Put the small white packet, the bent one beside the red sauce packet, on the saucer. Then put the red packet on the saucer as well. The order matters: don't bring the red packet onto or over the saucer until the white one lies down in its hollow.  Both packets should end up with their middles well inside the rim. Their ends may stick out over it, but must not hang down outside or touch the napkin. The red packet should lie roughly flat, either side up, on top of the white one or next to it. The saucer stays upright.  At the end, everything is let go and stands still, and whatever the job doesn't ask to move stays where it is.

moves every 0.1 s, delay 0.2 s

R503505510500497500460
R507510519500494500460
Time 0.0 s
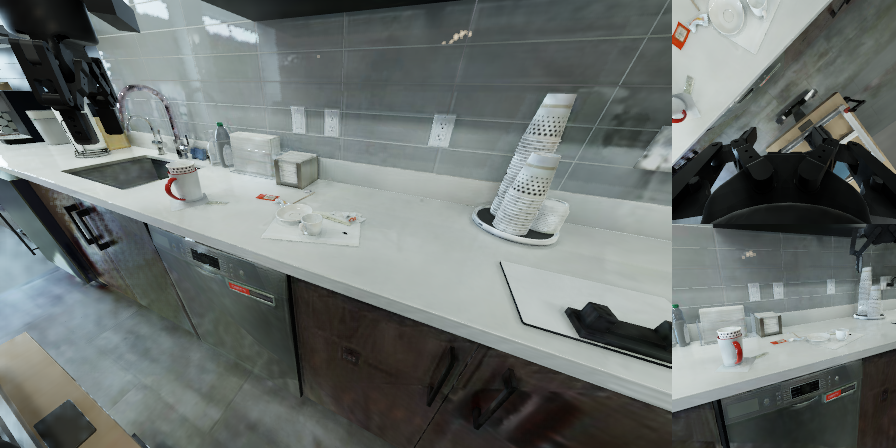C531 R415519330499600499540499408085

R514519538500485500460
R518525550500479500470
R521531561500471500485
R522532563500468500494
R523532564500463501500
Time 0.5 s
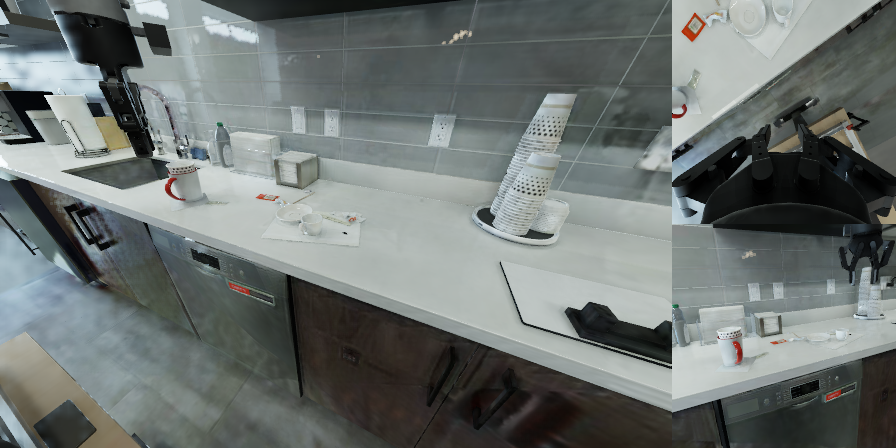C531 R420526344500600499557499418041

R523533564500460501500
R522533564500458501500
R522534564500457500500
R522533565500457500500
R522534564500457500500
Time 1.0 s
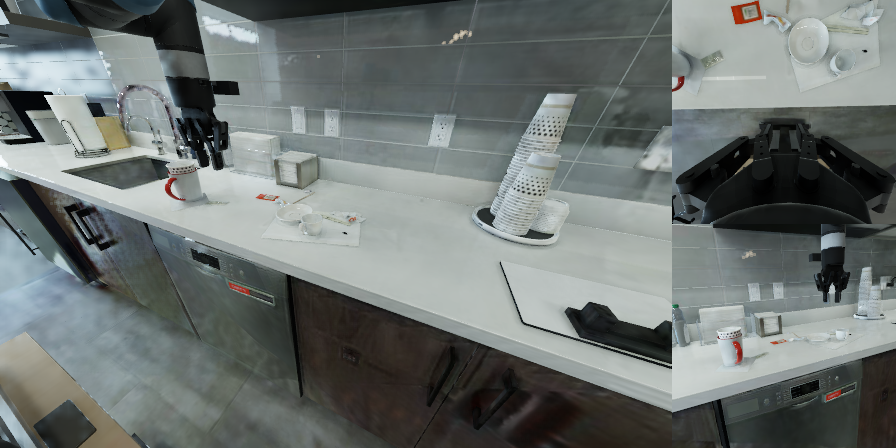C531 R430540373500600499593500464038

R522533564500459500500
R522534564500460500500
R522534564500464500500
R522535564500466501500
R521536562500474501500
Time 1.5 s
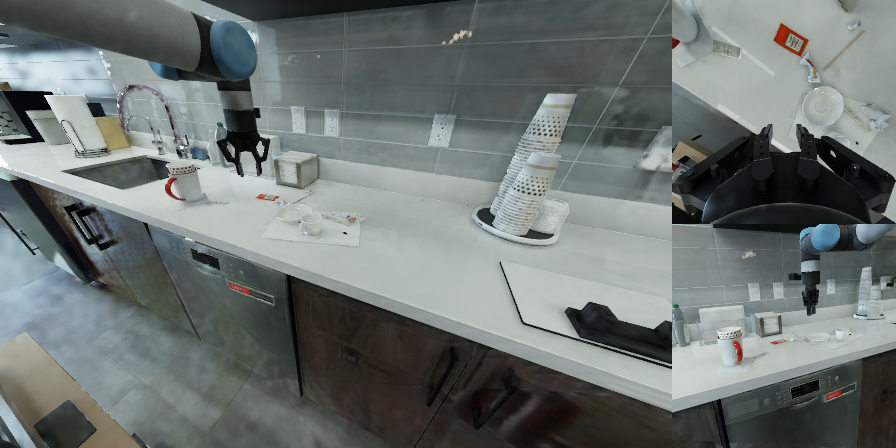C531 R441554402500600500596500528038

R521538562500478501500
R518545554499489500500
R515548547499495500500
R508545526
R503536512
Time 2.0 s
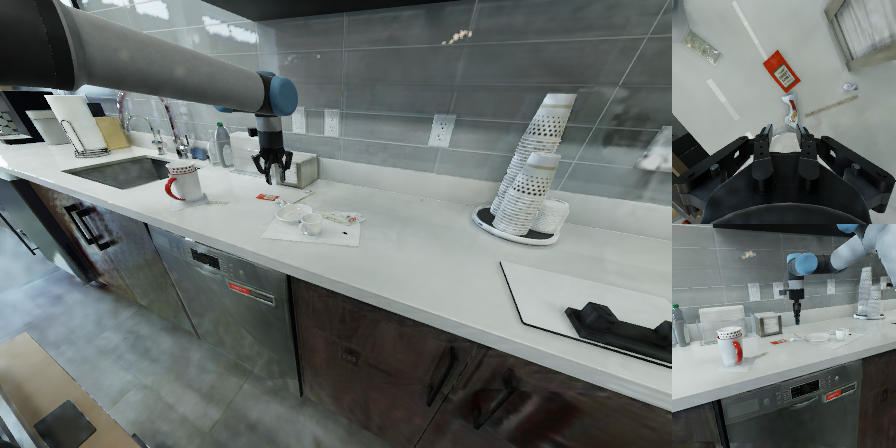C531 R450568427500600501581499559038

R499521500
R499512500
R498505499
R498505499
R498504499
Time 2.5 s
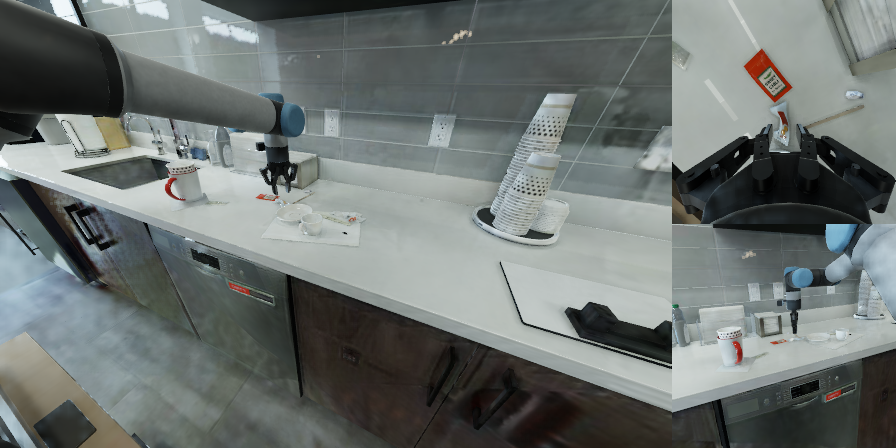C531 R453580434500600500581499558038

R499504499
R499503499
R499502499
hold
hold
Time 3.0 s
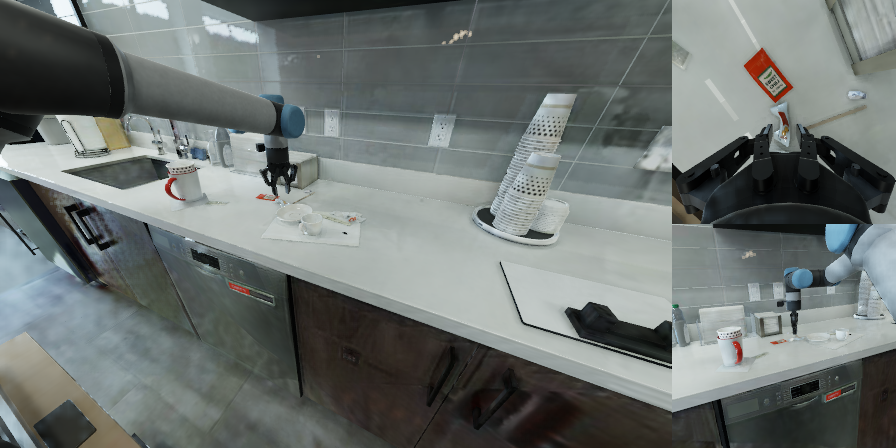C531 R453581434500600500581500558038

hold
R500507499
R501514499
R501518499
R501518500
R501515500
R501513500
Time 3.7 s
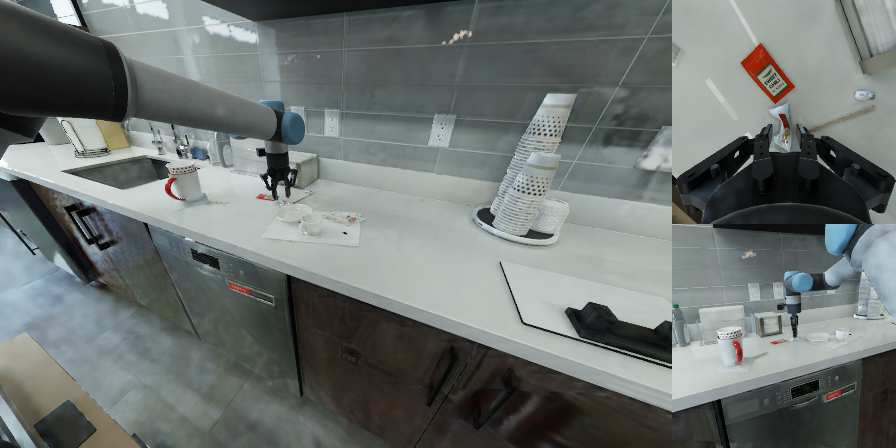C531 R452586434500600500581500558038

R501507500
R501503500
hold
hold
hold
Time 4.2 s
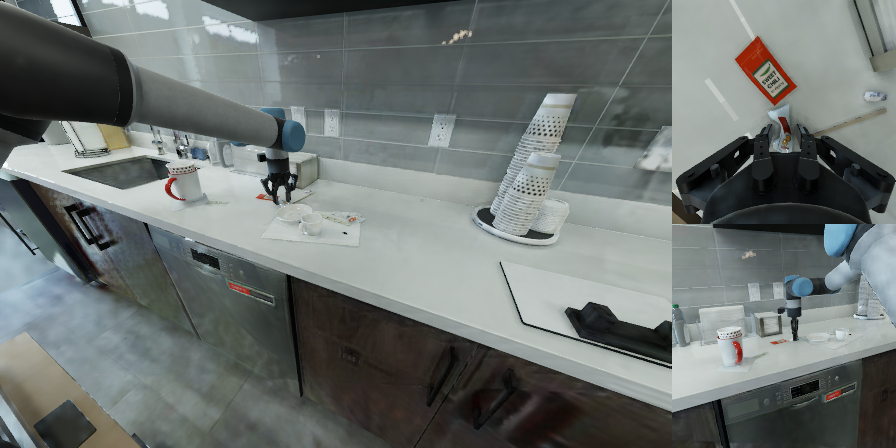C531 R452589434500600500581500558038

R501500500500501500462
R501500500500501500462
R501499500500501500463
R501499500500500500478
R500499500500500500480
R500500500500500500480
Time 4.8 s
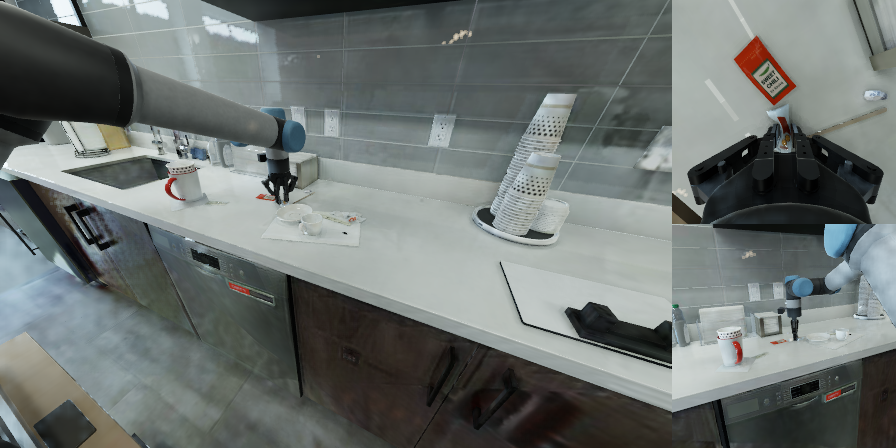C531 R452590434500600500582500558020

R500500500500500500480
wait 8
R500490500
R500480500
R504468494
R508462488
R521470468
R531481452
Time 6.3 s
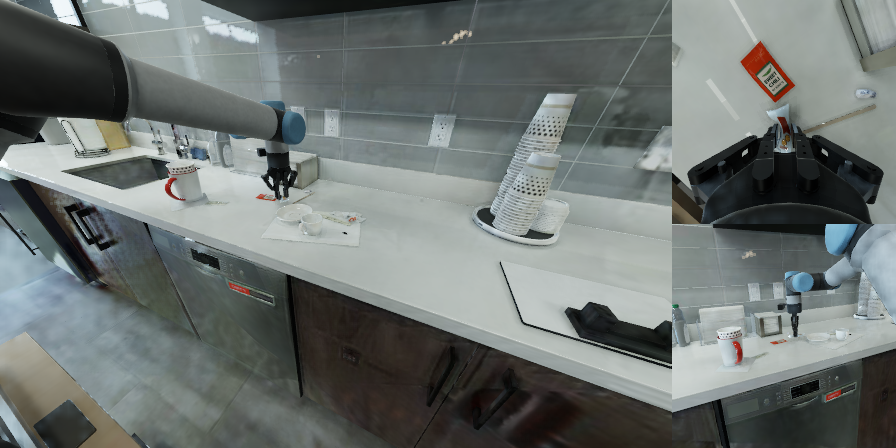C531 R453583432500600499582501558020

R537495443
R536501446
R523511465
R512517481
R502512496
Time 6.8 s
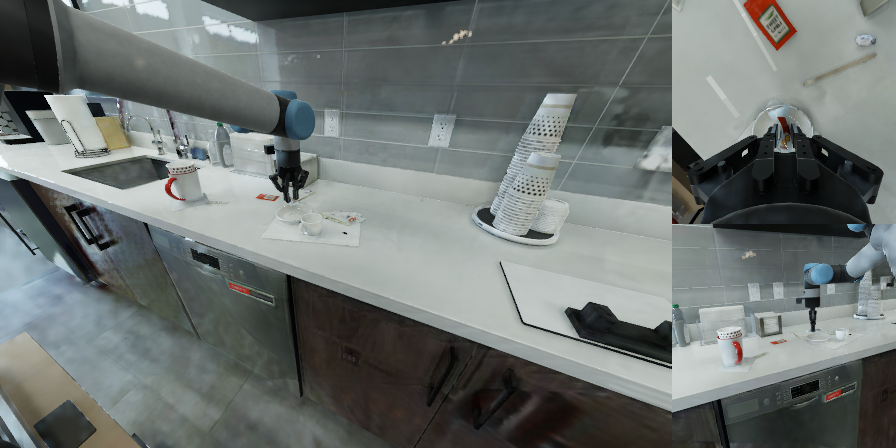C531 R466579412499600499582501558020

R501506498
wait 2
R501505501
R502510503
R502512503
R501511502
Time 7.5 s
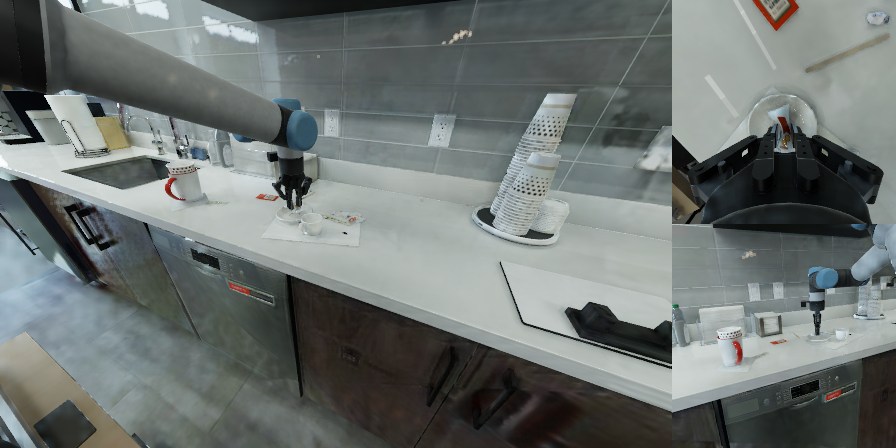C531 R468583410500600500582500558020

R500507501500500500518
R500504500500500500518
R499502500500500500518
R499502500500500500510
hold
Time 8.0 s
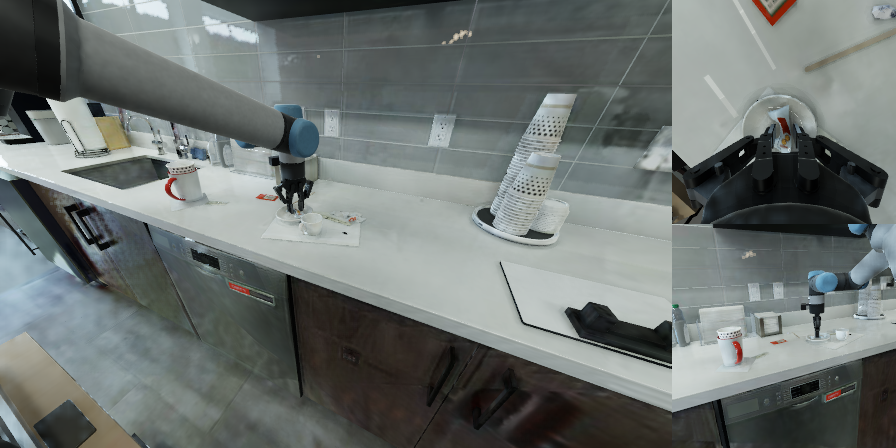C531 R469586410500600500582500558033

hold
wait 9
R500490500
R499481500
R491473509500496500516
R483471519500493500516
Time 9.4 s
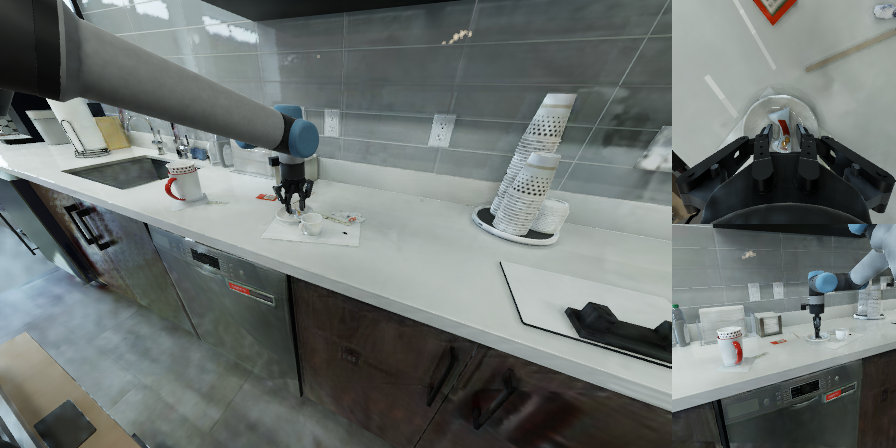C531 R469586410500600500582500558038

R468478536501483500515
R459488545501477500500
R451497552501469500500
R451498553500468499500
R451499553500468499500
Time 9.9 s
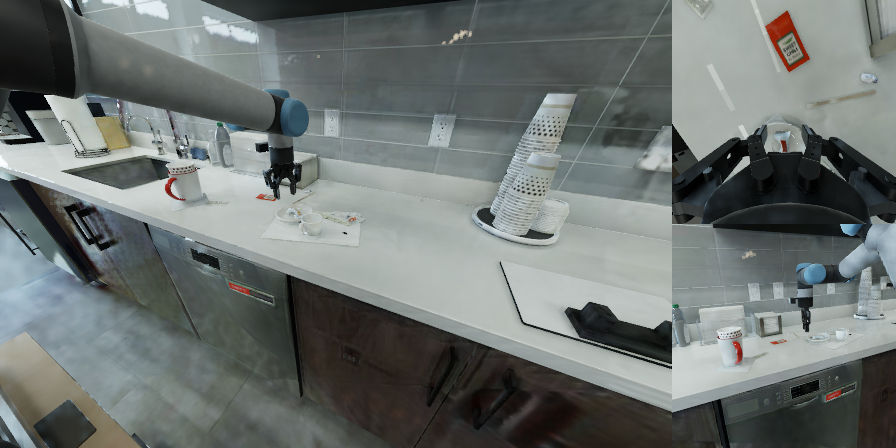C531 R457578423499600500567500574054

R451500553500470500500
R462514541500478500500
R473528530500484500500
R488531514500493500500
R495524506500497500500
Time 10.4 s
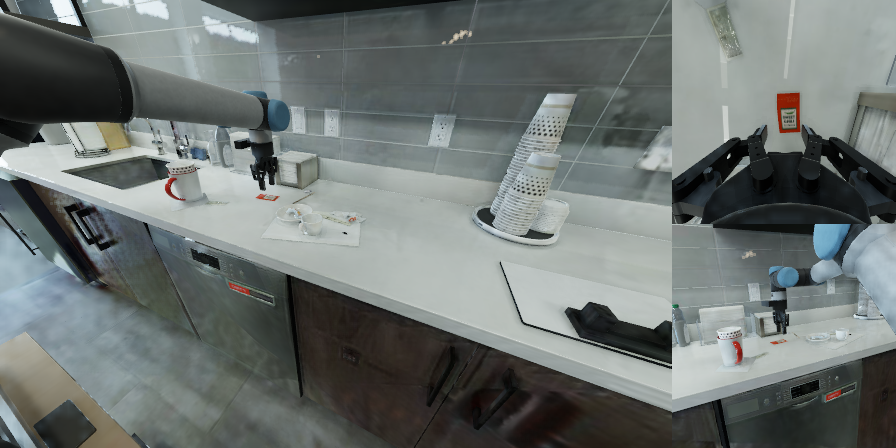C531 R436581445500600500529500596054

R500512501
R501505500
hold
hold
hold
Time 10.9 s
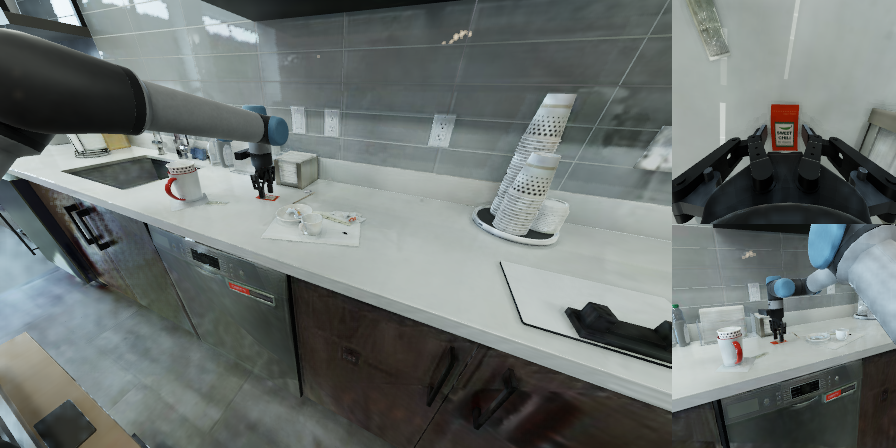C531 R434589447500600500525500597054

R500500500
R500501501500501500500
R500502501
R500503501
R500503500
R499504500
R499503500500500500495
R499503500500500500495
R500502500500500500495
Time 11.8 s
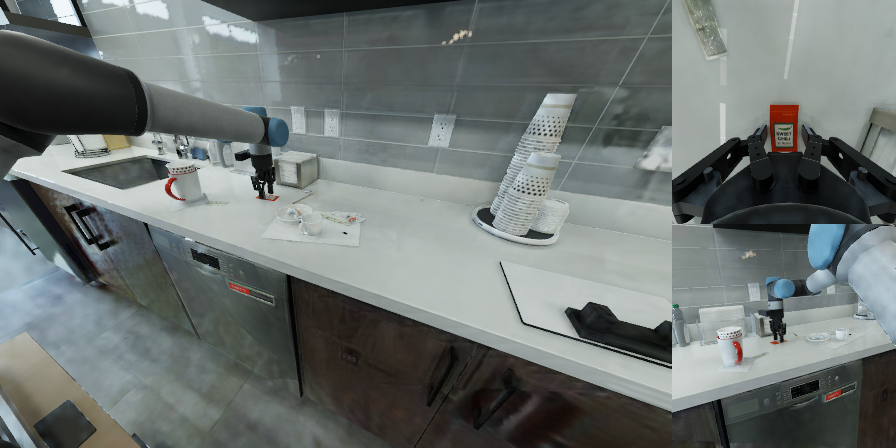C531 R434590447500600500526500597054

hold
hold
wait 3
R500501500500500500460
R500501500500500500460
R500501499500500500460
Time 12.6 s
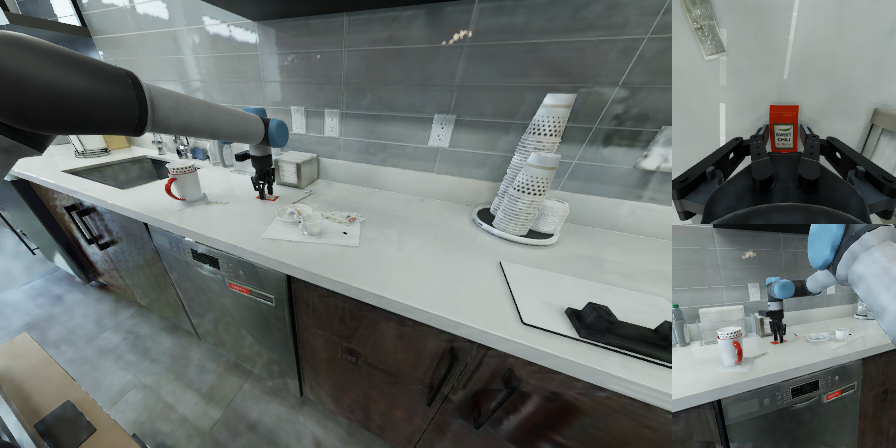C531 R434590448500600500526500597048

R499499498500500500463
R499501499500500500471
R498499498499500500472
R499501498499500500480
R500500500500500500500
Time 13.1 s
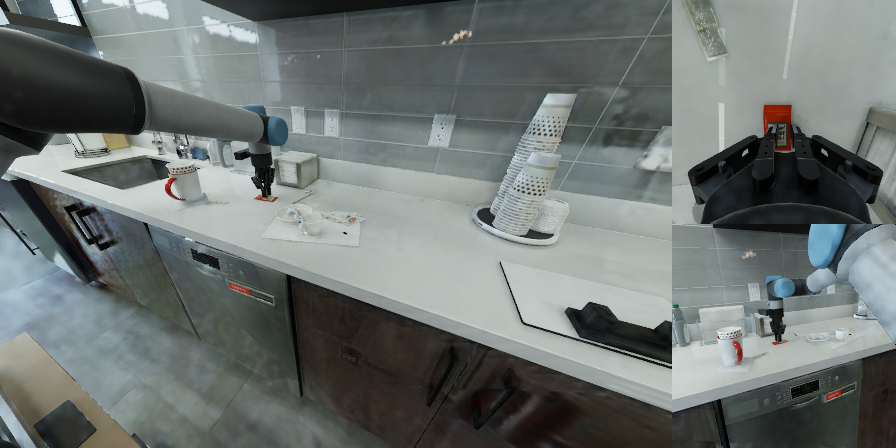C531 R434589448500600501526499597015

R500500500500500500508
R500497500500500500510
R500497499500500500510
R500497499
R500498500
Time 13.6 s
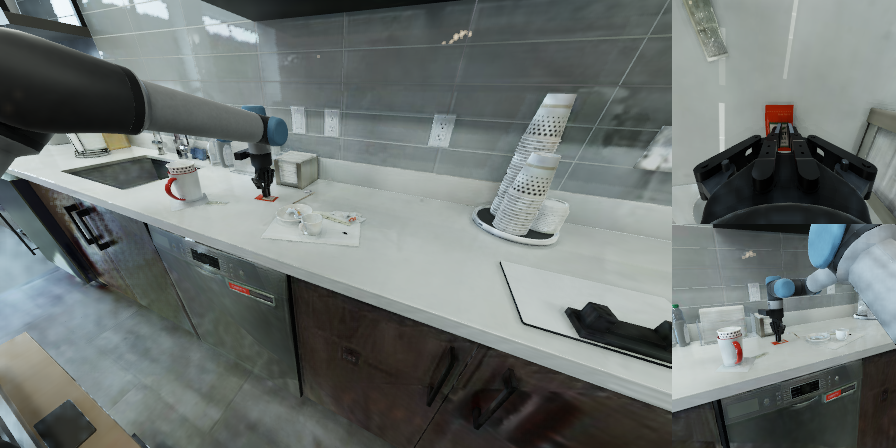C531 R434589447500600500526500597011

R500497500
R500497500
R500498500
R500498500
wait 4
R500498500500500500489
R500496500500500500489
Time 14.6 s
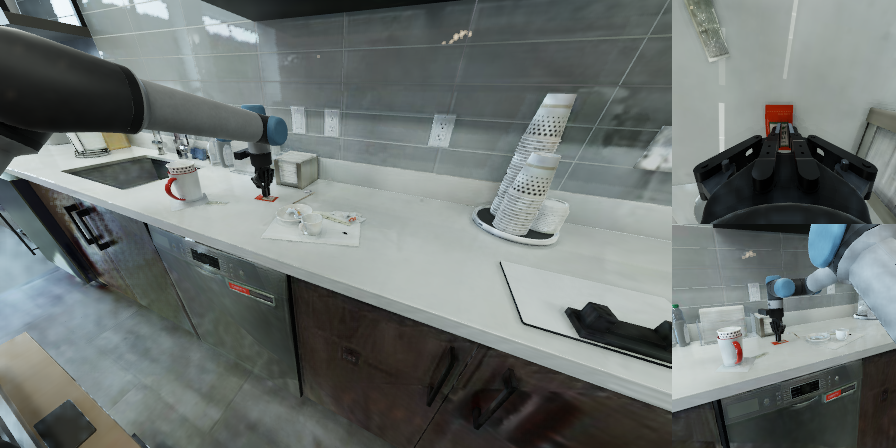C531 R434588447500600501526499597011

R500497498500501500540
R499498496499501501540
R499500494499501501540
R499501493500500501539
R500501495500500500527
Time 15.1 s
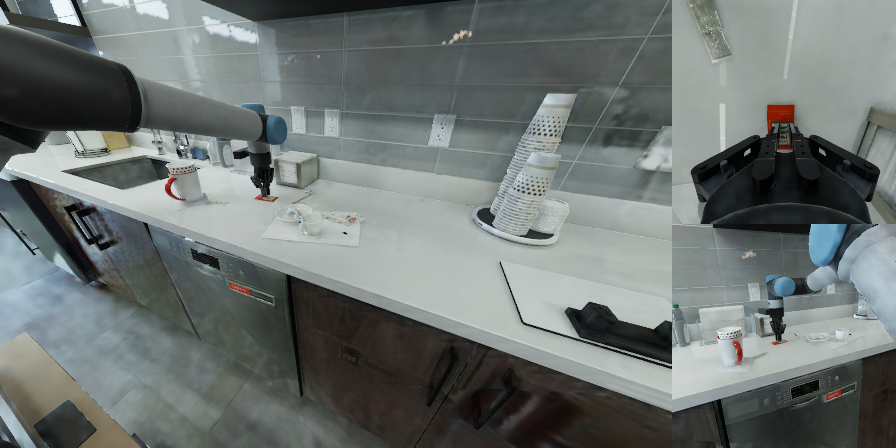C531 R433588446500600500527500596021

R501500498500500500515
hold
hold
hold
hold
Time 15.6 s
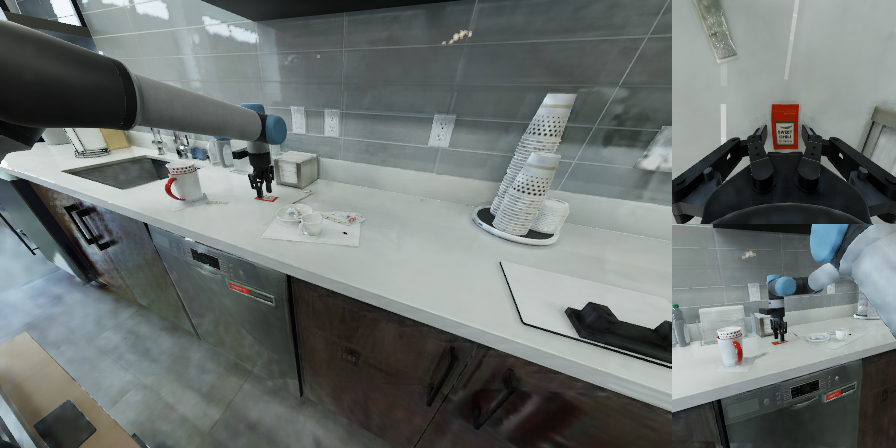C531 R433588445500600500527500596054

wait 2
R501506500
R501510501500499499500
R501510501
R500508500
R499506499
R499505499
R499504500500500500495
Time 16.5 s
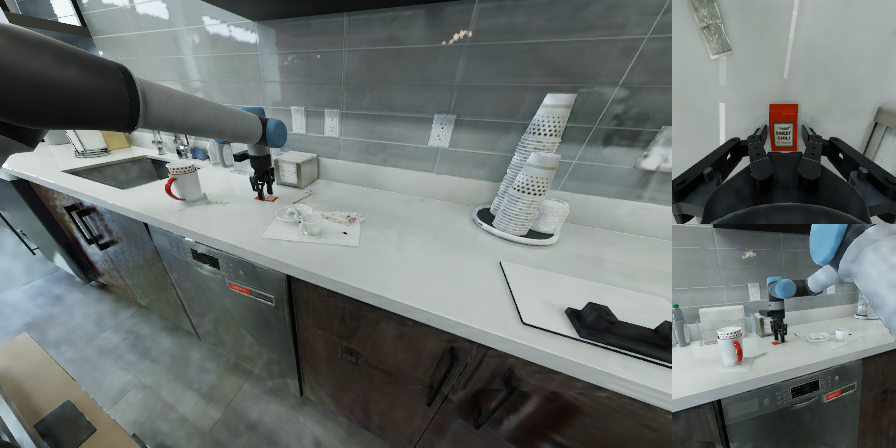C531 R434590445501600500526500597054

R499504500500500500495
R499504500500500500495
R499503499
R499502500
hold
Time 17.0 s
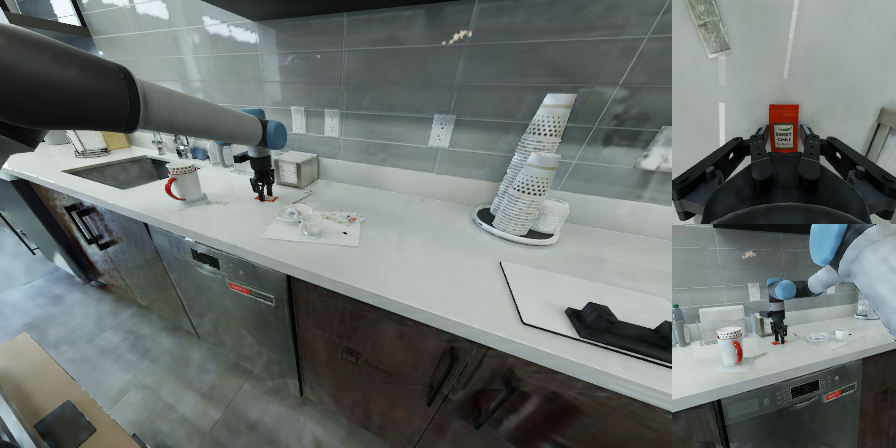C531 R434591445501600500526499597049

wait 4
R499501499
hold
R499501500499500500460
R499501500499500500460
R499501500500500501460
R499502499500500501460
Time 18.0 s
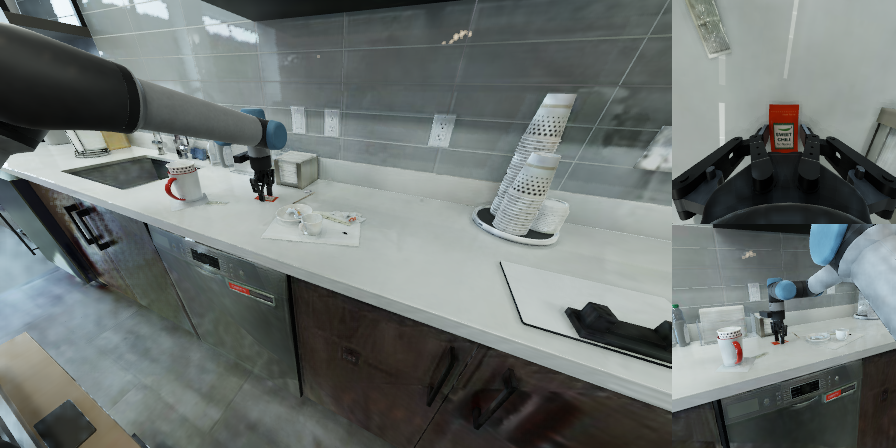C531 R434591445501600500526500597046

R499502499500500501460
R499502499499500500460
R499502499
R499502499
R499502499
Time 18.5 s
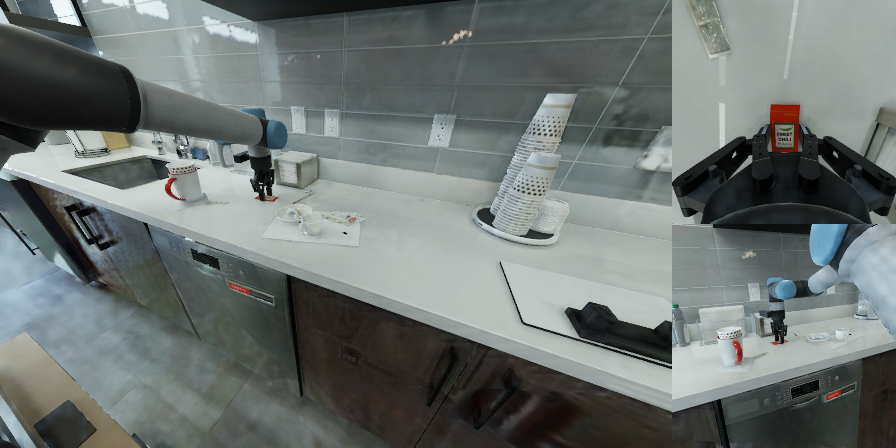C531 R434591445500600500526500597043

R499502499
R499502499
R499502499
R499502499
R499502499
R499502499
R499502499
R499502499
R499502499
R499492499
R499483499
R501470497500499500490
R504461495501498500490
R520464479501489500490
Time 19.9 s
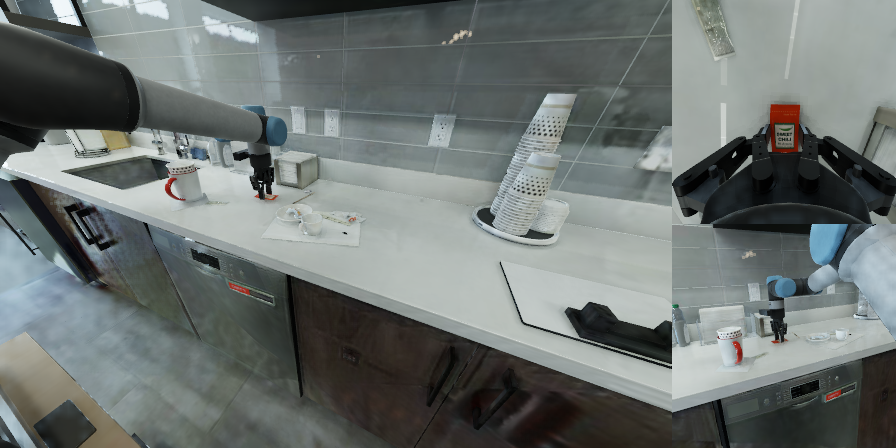C531 R434588445500600499526501597043

R535473464501482500490
R547486452500474500490
R549491451501471499490
R550494449501470499490
R550494448501471499490
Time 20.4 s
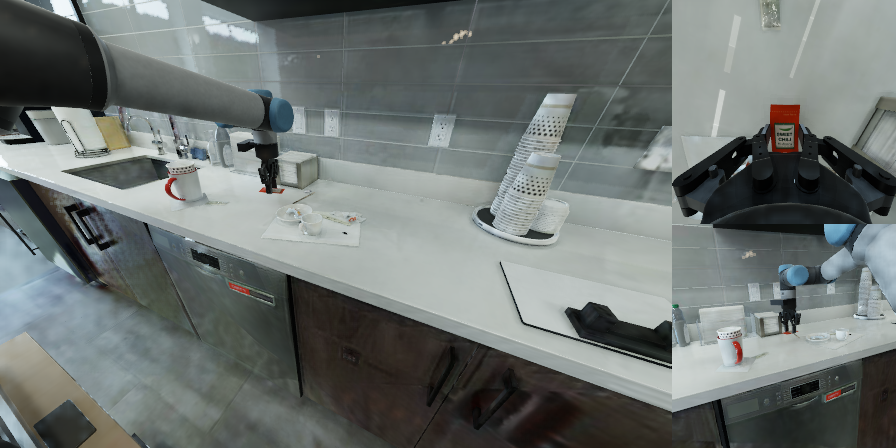C531 R446578432500600499503501600043

R546497452500478500490
R544499455500483500490
R529507470501492500490
R517512483501496499490
R505509496
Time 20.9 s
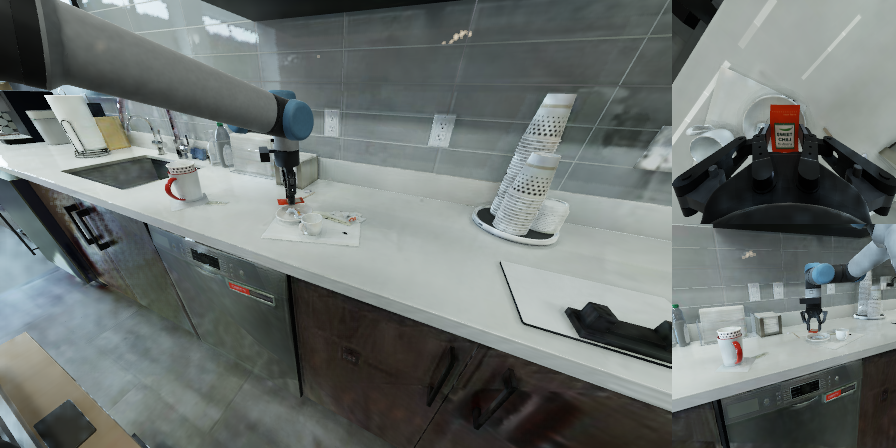C531 R466579411500600499466501594043

R503502498
R501498499
hold
R501498500
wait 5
R500503500
R500507499
R500509499
R500509499
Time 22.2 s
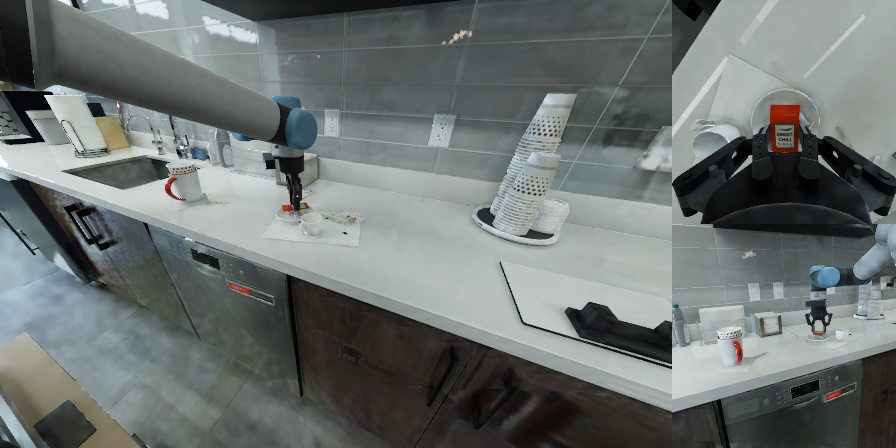C531 R469582408501600500464500593043

R499507500500500501515
R499506500500500501515
R499505500499500501515
R499505499499500500511
R499504499
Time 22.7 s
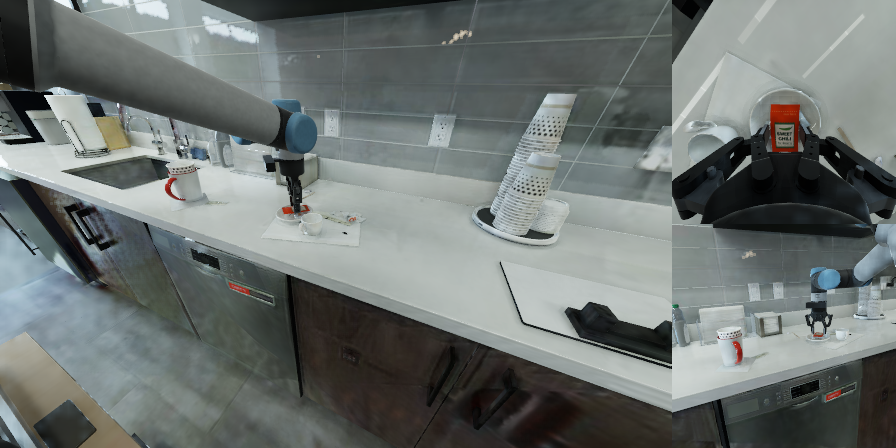C531 R469583408501600501465499593053

R499504500
hold
hold
hold
hold
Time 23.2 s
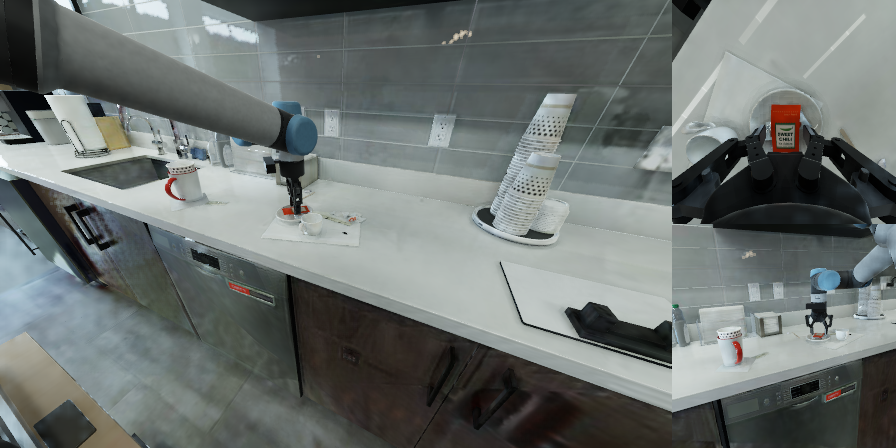C531 R469584408500600500465500594058

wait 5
R500487500
R501474500
R507454502500500500527
R514444505500500500527
R517448506501500500526
R516459505501500500513
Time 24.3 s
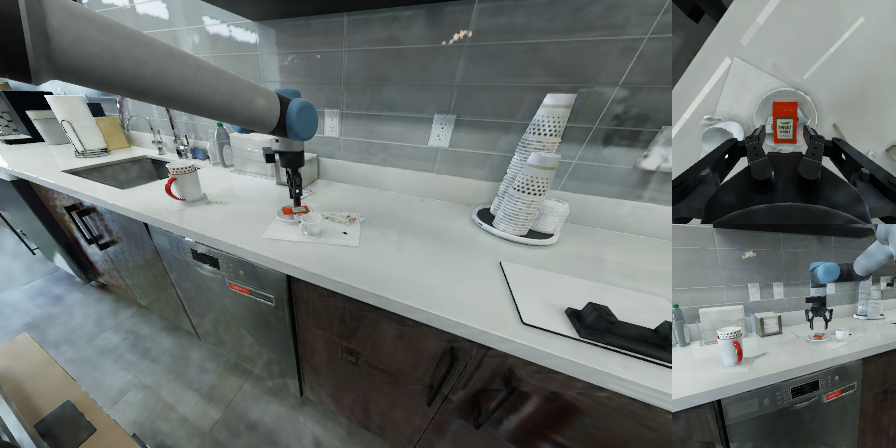C531 R470575408500600499464501593065

R509480502
R505491501
hold
hold
hold
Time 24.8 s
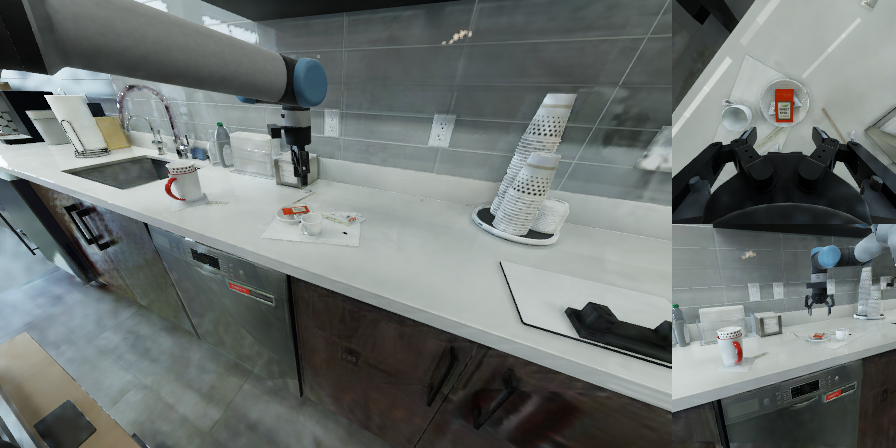C531 R474562410500600500464500593085

hold
hold
hold
hold
hold
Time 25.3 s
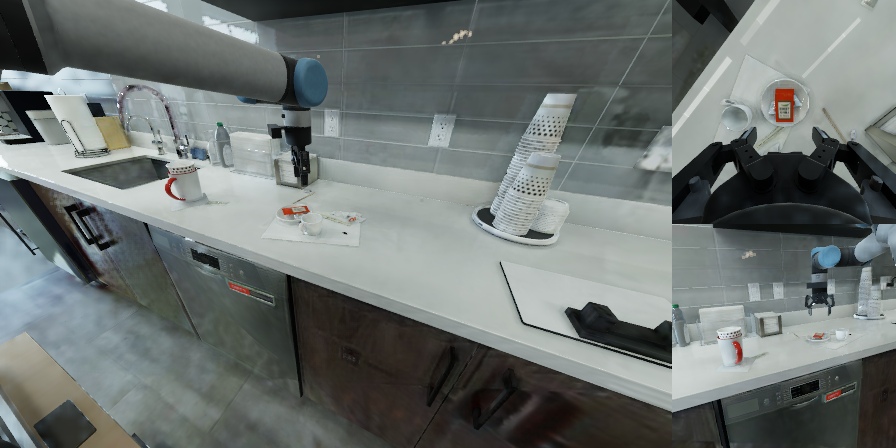C531 R475562410500600500464500593085

hold
hold
hold
hold
hold
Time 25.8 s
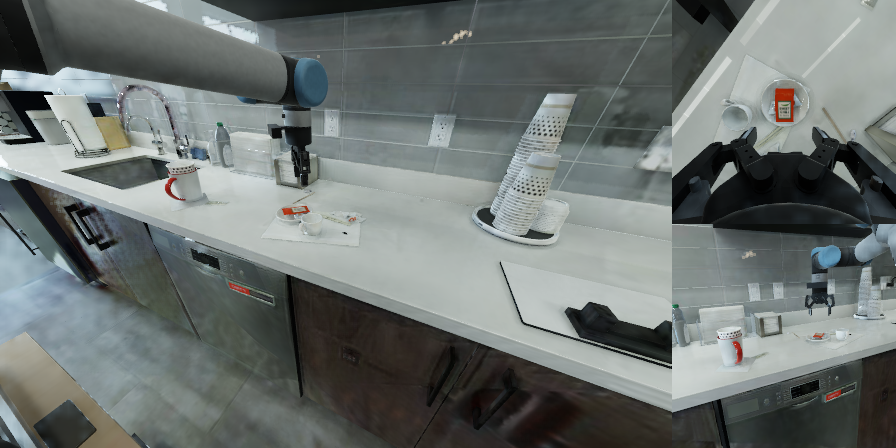C531 R475562410500600500464500593085

done
